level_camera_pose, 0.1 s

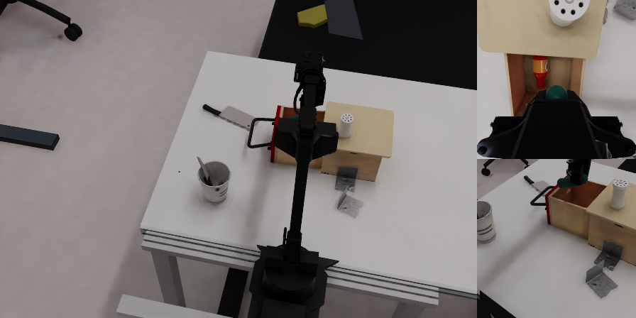R 145 974 886, -2 100 -2, -14 -3 -99, 24. Camera 1118, -1 79 62, 100 1 0
R536744471498600498486497401024

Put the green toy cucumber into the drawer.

R540749470500600499479499402000
